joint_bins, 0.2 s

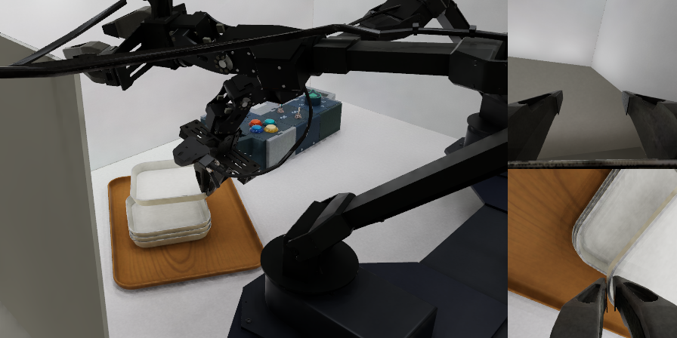R joints 59 44 -23 -20 58 -29, 326 177 100, 35 6 -94, 92 14 35, 3. L joints 16 -50 56 -17 -1 6, 302 382 414, 96 27 -8, -28 94 -19, 68. Camera -327 742 604, 61 -64 -48, -72 -69 0

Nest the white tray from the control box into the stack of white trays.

131 134 123 129 126 124 0 128 128 128 128 128 128 255
